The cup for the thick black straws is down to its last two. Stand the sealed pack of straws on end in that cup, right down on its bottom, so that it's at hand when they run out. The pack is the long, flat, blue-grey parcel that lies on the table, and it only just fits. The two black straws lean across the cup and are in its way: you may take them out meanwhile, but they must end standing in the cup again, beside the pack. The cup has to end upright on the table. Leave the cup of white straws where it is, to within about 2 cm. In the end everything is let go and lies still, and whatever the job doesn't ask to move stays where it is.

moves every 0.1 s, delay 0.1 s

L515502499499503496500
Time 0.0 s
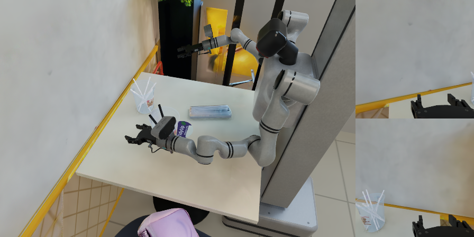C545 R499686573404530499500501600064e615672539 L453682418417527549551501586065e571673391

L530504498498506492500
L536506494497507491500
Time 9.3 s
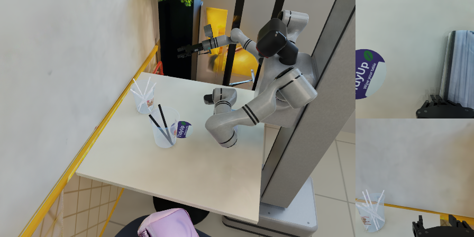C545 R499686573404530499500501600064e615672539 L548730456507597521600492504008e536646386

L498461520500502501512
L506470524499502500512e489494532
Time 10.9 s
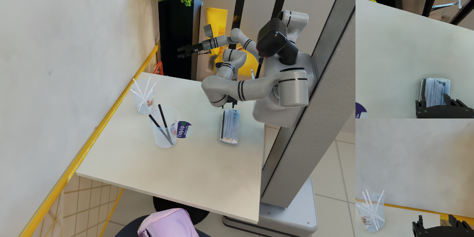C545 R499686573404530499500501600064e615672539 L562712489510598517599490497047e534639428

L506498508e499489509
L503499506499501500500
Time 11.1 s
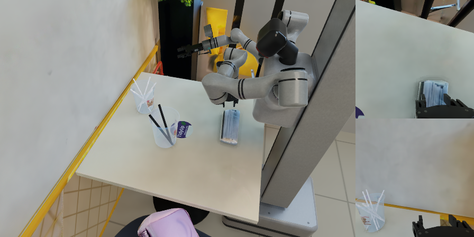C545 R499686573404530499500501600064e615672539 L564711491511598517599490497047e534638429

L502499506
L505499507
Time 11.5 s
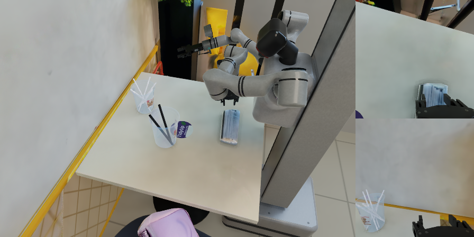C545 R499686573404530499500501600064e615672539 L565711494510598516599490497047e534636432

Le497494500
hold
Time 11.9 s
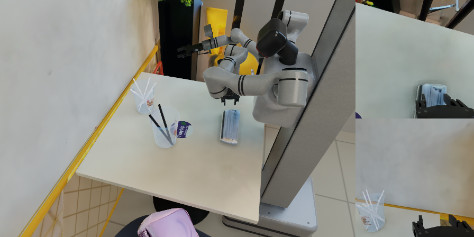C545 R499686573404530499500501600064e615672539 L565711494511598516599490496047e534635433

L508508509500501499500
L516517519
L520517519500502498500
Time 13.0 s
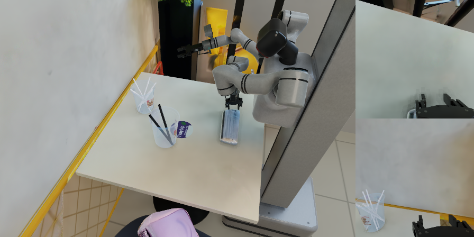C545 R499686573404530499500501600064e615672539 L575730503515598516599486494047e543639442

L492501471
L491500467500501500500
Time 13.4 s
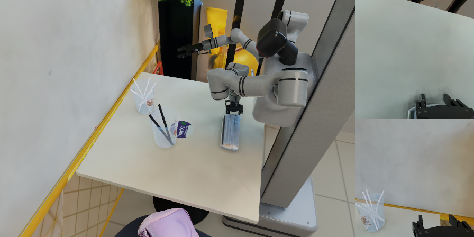C545 R499686573404530499500501600064e615672539 L573731491515598516599486490047e536638433

L491501469
L491501467
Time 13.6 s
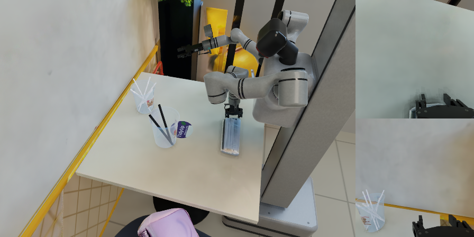C545 R499686573404530499500501600064e615672539 L572731485515598516599486489047e533638428

L490501468500500500500
L489500469
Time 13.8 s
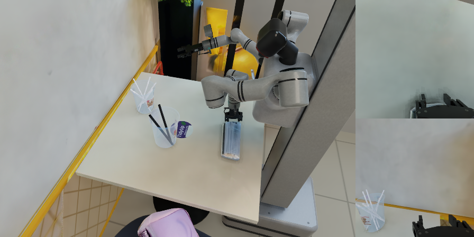C545 R499686573404530499500501600064e615672539 L570731478515598516598486489047e531637422

L489500467
L490501469
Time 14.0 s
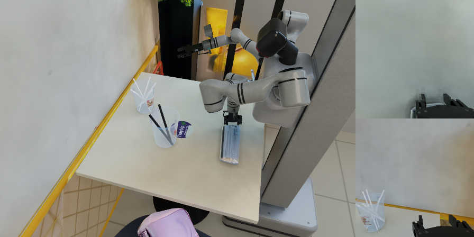C545 R499686573404530499500501600064e615672539 L569731472515598516598486489047e529637415

L490501468e499504463
L490501466e502505458
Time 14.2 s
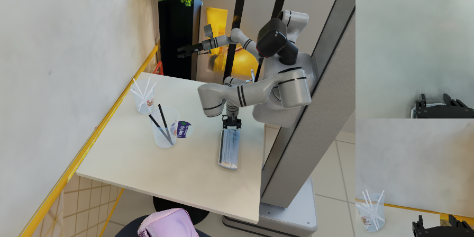C545 R499686573404530499500501600064e615672539 L567731465515597516598486489047e528636408

L490502467
L490501467
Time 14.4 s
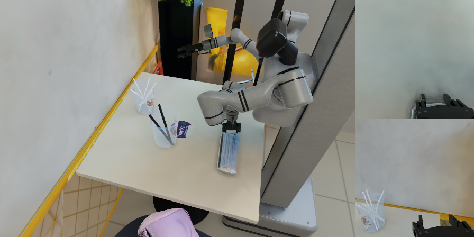C545 R499686573404530499500501600064e615672539 L565731459515597516598486489047e528637400

L490500466
L490501467e509499461
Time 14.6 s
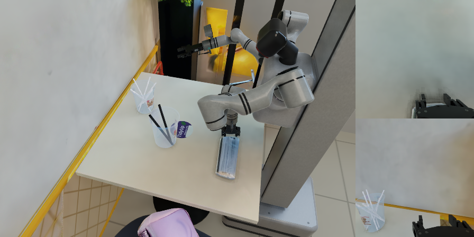C545 R499686573404530499500501600064e615672539 L563731452516597516598486488047e528636393

L490501467e513500460
L491501464
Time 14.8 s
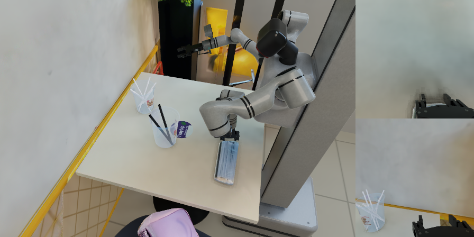C545 R499686573404530499500501600064e615672539 L561731446515597516598487488047e530635386

L491501467
L492500467
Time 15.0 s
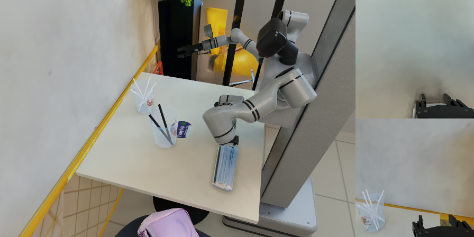C545 R499686573404530499500501600064e615672539 L559731439515598516598487488047e532633378

L492500465e518489465
L492501466e519491468
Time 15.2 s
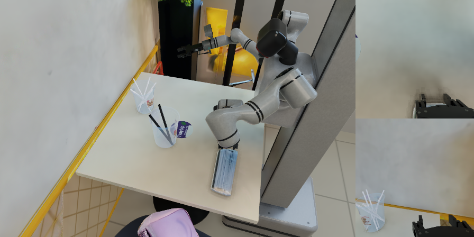C545 R499686573404530499500501600064e615672539 L557731433515597516598487488047e535630372

L493501466
L492500465
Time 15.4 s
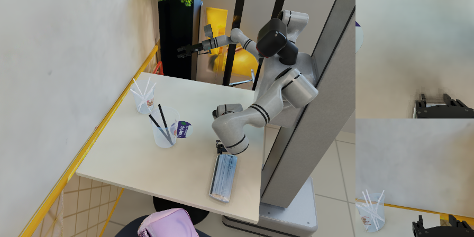C545 R499686573404530499500501600064e615672539 L556731426515598516598487488047e539628365

L491500466
L492500466
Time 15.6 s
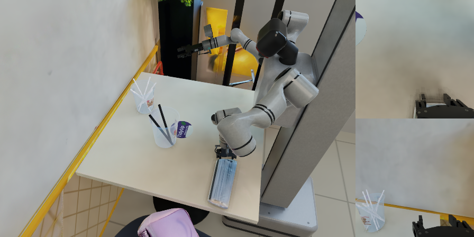C545 R499686573404530499500501600064e615672539 L554731420515597516598487488047e542623361

L491500465e519485480
L492500467e519488483
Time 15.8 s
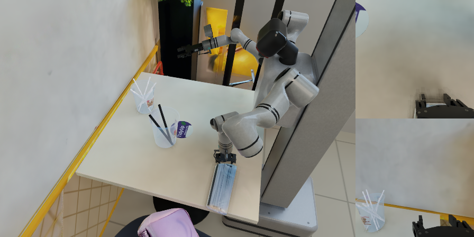C545 R499686573404530499500501600064e615672539 L552731413515597516598487487047e545620357

L494491471
L494481474
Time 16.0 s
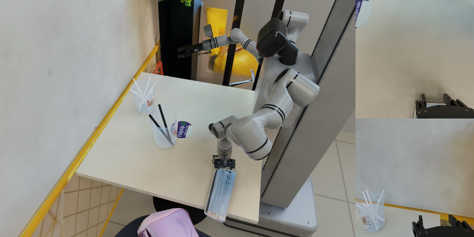C545 R499686573404530499500501600064e615672539 L551730407515598516598486488047e548616354

L495473477499499502500
L499469481499499504500
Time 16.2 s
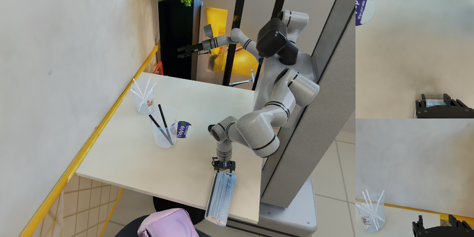C545 R499686573404530499500501600064e615672539 L549726402515598516598487488047e551610352

L501481474500499508506
L502495464500499512506
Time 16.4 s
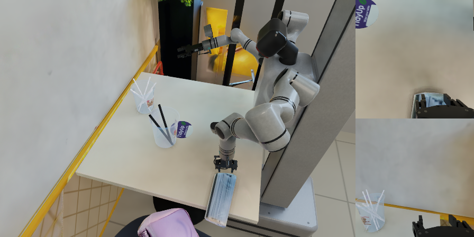C545 R499686573404530499500501600064e615672539 L549720399511598516599491488048e556603350

L506500465499499510500
L507502467499499510506
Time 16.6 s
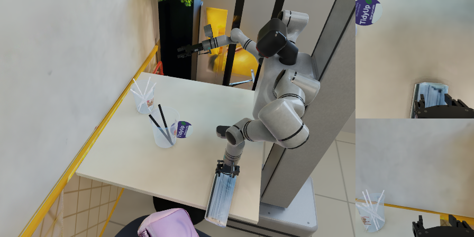C545 R499686573404530499500501600064e615672539 L549719391502599516599500488052e562597348

L505503465500499512505
L508504464500499511500
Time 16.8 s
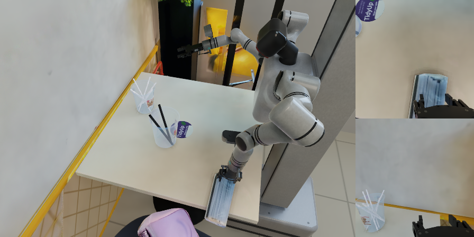C545 R499686573404530499500501600064e615672539 L549720385493598517599509489055e569594346

L507504464500499512506
L509504464500499514506
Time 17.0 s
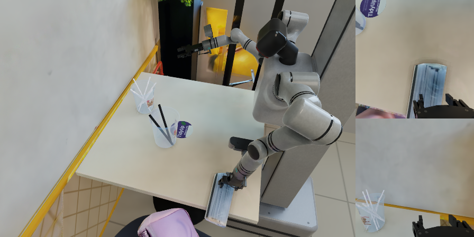C545 R499686573404530499500501600064e615672539 L549720378484597517598518488057e577593345

L512505474500499509500
L513505477501498510500
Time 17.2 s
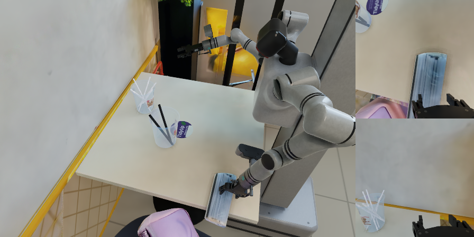C545 R499686573404530499500501600064e615672539 L550721371474595516595528488061e587594344

L504503475501499517500
L511505474501498517500
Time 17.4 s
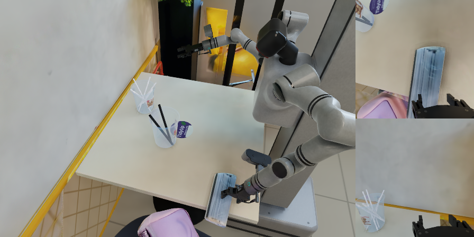C545 R499686573404530499500501600064e615672539 L550721366465592517592538487062e597596344

L509503481502498517500
L504501488502498518500
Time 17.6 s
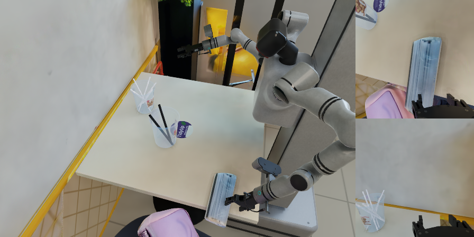C545 R499686573404530499500501600064e615672539 L552722360453587517586549487062e609601346

L502502491502498519500
L501501493503498519500e523534512
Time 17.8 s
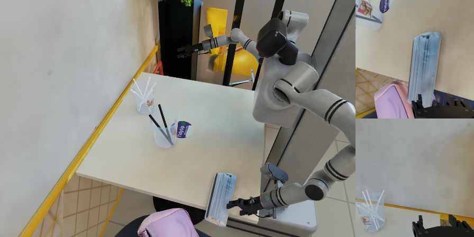C545 R499686573404530499500501600064e615672539 L553722357442580517579560488062e617607349

L500501493502499519500e514536510
L498500493502499518500
